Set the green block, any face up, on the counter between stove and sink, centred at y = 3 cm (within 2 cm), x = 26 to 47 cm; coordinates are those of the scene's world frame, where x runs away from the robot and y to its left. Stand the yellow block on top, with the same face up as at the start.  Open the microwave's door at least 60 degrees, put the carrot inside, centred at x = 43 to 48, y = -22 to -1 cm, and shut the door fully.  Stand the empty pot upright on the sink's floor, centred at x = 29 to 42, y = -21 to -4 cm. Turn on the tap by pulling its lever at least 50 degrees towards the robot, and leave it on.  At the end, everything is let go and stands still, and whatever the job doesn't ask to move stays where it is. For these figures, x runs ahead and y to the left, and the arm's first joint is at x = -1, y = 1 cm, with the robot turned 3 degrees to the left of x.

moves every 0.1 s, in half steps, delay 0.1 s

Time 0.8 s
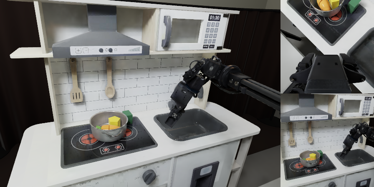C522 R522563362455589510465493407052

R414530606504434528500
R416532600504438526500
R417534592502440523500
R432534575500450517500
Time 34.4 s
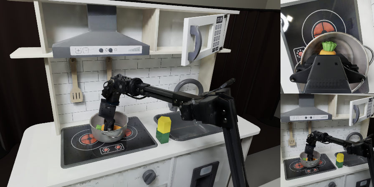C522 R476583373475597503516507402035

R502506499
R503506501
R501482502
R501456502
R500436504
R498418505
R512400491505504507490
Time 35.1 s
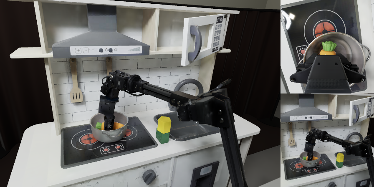C522 R477578373479598501516504401035

R526396479505506507490
R536400476512528519490
R540398476521550533490
R550406479526566541490
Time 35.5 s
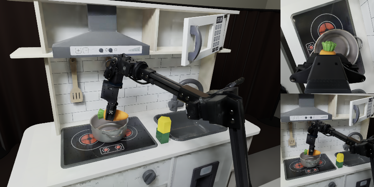C522 R481566370475597505502506400035

R550412481529576547490
R552412480529578549490
R553410477529578549490
R552410478531578548490
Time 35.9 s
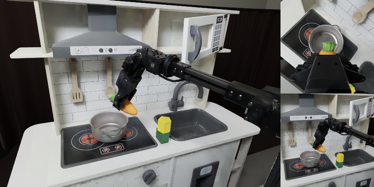C522 R491555369465585540443515419035

R548412480531576548490
R548398507533570541490
R545382534534564532490
R541376563530556523490
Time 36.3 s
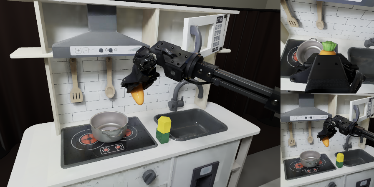C522 R501540370477563574407508465035

R536378578525546514490
R550410575515542507490
R570428565513542506490
R589450526506534504490
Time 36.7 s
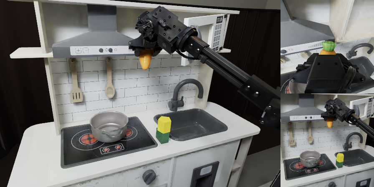C522 R508520383497549587400504494035

R599470495501526504490
R601486462498520507490
R605492439498518507490
R606492430499516509490
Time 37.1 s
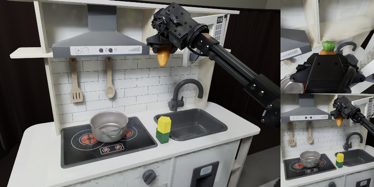C522 R522520383511550586401506509035

R607492432500516511490
R609490437499518509490
R613492442499518509490
R614492450497518508490
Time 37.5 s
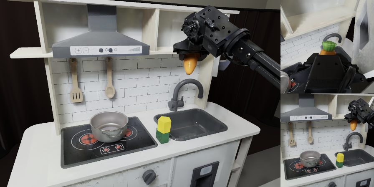C522 R540522373518554582402504518035

R617490458498520507490
R605490466501520508490
R592490471505518507490
R539478479507500497490
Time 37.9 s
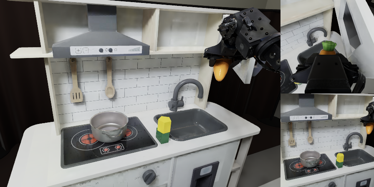C522 R558524368523559577404503526035

R494466483511484489490
R447454497516452475490
R420446505519430461490
R432448513520426452490
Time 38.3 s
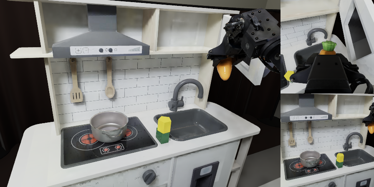C522 R556522369517555582402519507035

R449456524520426445490
R466464530519432443490
R474468533517436442490
R476466537517438442490
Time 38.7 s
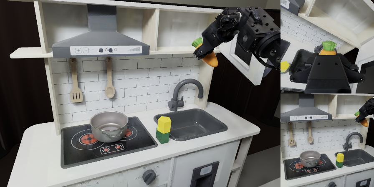C522 R543517375487545588429558460035

R474464540519438443490
R467474566516442440490
R462482591516448436490
R454500605509460445490
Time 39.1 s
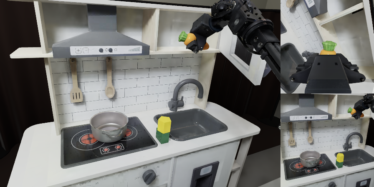C522 R536512386470545584485585450035

R452510604503472458490
R460510580499484475490
R472510560494492489490
R482508537494496496490
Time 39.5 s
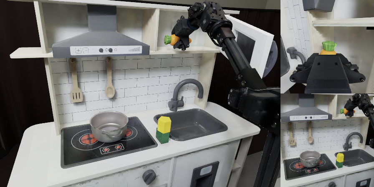C522 R529515405469552579515585450035

R487508528497498497490
R492508514497498497490
R493506505497498499490
R497502499
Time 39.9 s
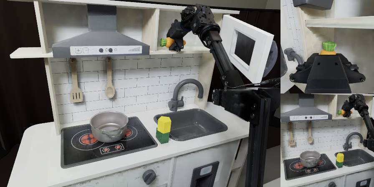C522 R527517411469555578518584448035

R497498497
R499498496
hold
R499496496
R499496496
R499498496
R499498496
R499498496
R499498496
R499498496
R497496497
R497496497
R499498496498498501514
R499498496497500499508
R498498494499500498506
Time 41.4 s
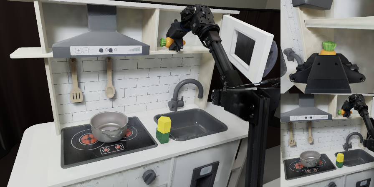C522 R526517411469554578518584448039

R500504496
R500504496
R499502496
hold
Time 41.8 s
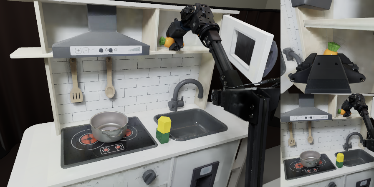C522 R526517411469554578518584449042

R499504496
R506492487
R510480477
R518468463497500503500
R522460455501502508500
R529454429506512526500
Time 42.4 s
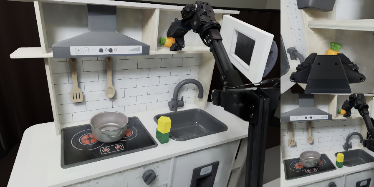C522 R527517409470558576519582446042

R539446406509522541500
R543436398513522540500
R537434407518518536500
R524452439513510523500
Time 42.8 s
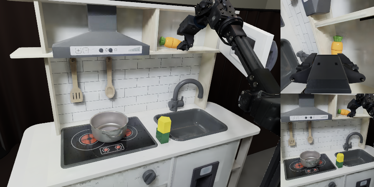C522 R532513396467551579495583444042

R513466467510504509500
R504476483506502504500
R503480486505500502500
R502480484505500502500
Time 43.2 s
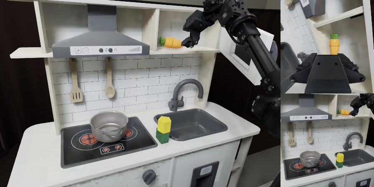C522 R534510392467547582488584447042

R503478486505500502500
R505478485505500502500
R503480486505500502500
R503480486506500504500
R504480488507500502500
R503480486505500502500
R502480484505500502500
R503480486505500502500
R505478485506500504500
R514468475506516517460
R523458465505532530460
R533442447504550545472
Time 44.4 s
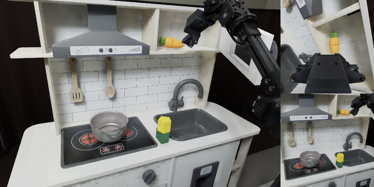C522 R536509391471547583477581446018

R540430436505564558492
R542432430506566562500
R544434430509566563500
R558446433511568562500
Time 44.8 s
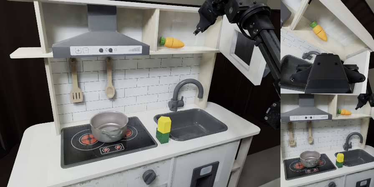C522 R545502384498541591426560471000

R566458438513568561500
R577468443513570561500
R583472443515570561500
R595476451511564547500
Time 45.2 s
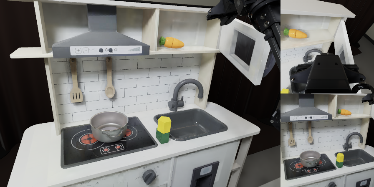C522 R558498376525543587404522517000

R602476459506558532500
R599492473499546520500
R589512492494534513500
R568530498489520511500
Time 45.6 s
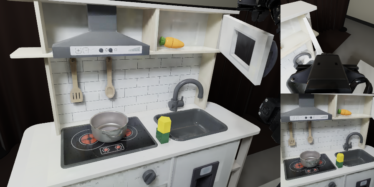C522 R576496370545548575413503550000

R546538497489510511500
R494524496496500506500
R452504497503492501500
R407484510510476498500
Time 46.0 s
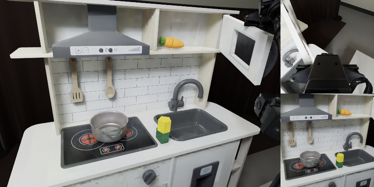C522 R582505373547558567417503556000

R377480521512464498500
R369476539518450495500
R374470550522442496500
R394478570527434498500
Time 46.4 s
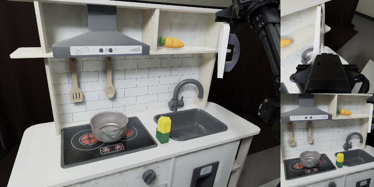C522 R562502379533550580407502536000

R407486587532424499500
R435492583531438503500
R460500581525456503500
R477498569517474504500
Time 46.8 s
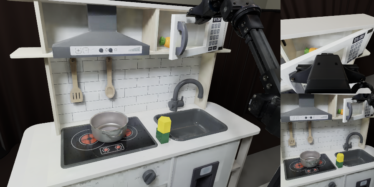C522 R544499396489529595401501489000

R487492550510488505500
R491484531510494503500
R493478522510496503500
R496476506508496503500
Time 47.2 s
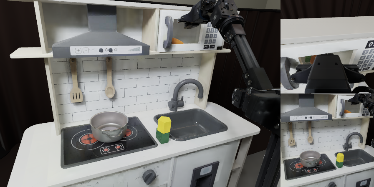C522 R540502408481527594402500480000

R500478496507498502500
R502476489508498503500
R502476489508498503500
R500476489508498503500
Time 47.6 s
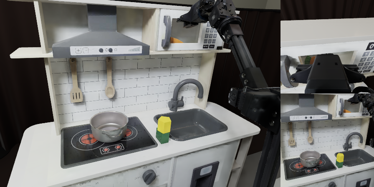C522 R540502409480527594402501479000

R503476490507498502500
R501478491507498502500
R501478491508500503500
R500476489508500503500
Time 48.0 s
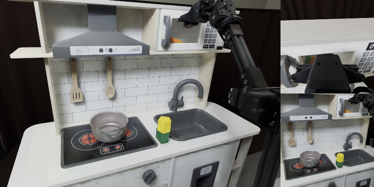C522 R540502409480527594402501479000

R503476490508500503500
R503478490507500502500
R503476490507500502500
R503476490507498502500
R503478490507498502500
R505476490508500503500
R501476491508500503500
R507482474508500503538
R511488457508498503538
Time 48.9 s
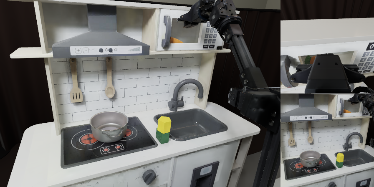C522 R540502409480527594402501479005

R510508426501500502528
R509516400496502501508
R482536398481504501500
R454558413465506498500
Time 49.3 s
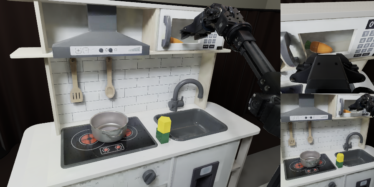C522 R542511399482534592402499481037

R427584425452502499500
R419592433450500498500
R421594434448500498500
R424594435449500500500
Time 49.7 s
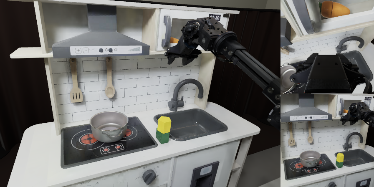C522 R529531388488564575401495488037

R426598440448502498500
R427604444445502497500
R425604449445502497500
R422600453448504498500
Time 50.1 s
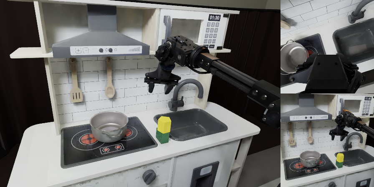C522 R516552378491587548400493495037

R417580474461506498500
R412564493470508499500
R419540507482508503500
R432522513491506504500
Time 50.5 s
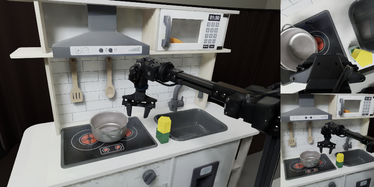C522 R501569375495597524400494503037

R462504508
R485494499
R494486496
R497482497
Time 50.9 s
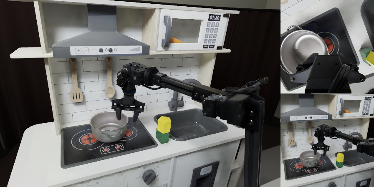C522 R495573376497598521400495505037

R497480497
R497482497
R497480497
R497482497
R497482497
R497482497
R495482498
R495482498
R497480497
R496508500
R496534501
R498540501
R500532500
